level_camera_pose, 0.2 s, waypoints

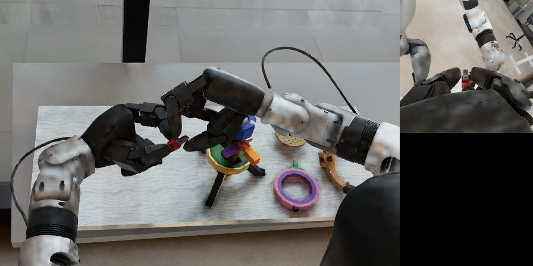R 48 539 412, -54 53 -65, -82 -50 27, 13, tips -18 89 122, -16 109 113, -53 60 56. L 37 561 421, 87 -27 -42, 40 -13 91, 10, tips 1 74 125, 0 90 128, 42 40 58. Camera 780, 11 78 62, 99 -14 0
R512635353446553435418450527013t500500500i500500500m500500500 L509640355587473458540487591010t500500500i500500500m500500500

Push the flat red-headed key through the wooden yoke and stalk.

R515632356446553435418450527022t500499500i500501500 L509640355587473458540487591000
